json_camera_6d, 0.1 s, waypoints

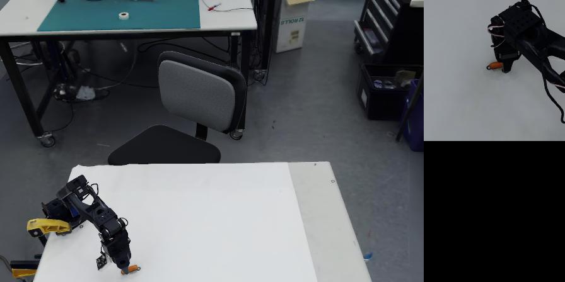R -230 332 1007, 5 80 60, 31 55 -77, 32. Camera 949, -1 -74 -67
{"arm": {"position": [-0.230, 0.332, 1.007], "rotation": [0.949, -0.225, 0.220, 0.311, 0.554, -0.772], "gripper": 0.032}}

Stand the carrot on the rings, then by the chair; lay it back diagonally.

{"arm": {"position": [-0.230, 0.343, 1.017], "rotation": [0.948, -0.229, 0.219, 0.312, 0.548, -0.776], "gripper": 0.026}}
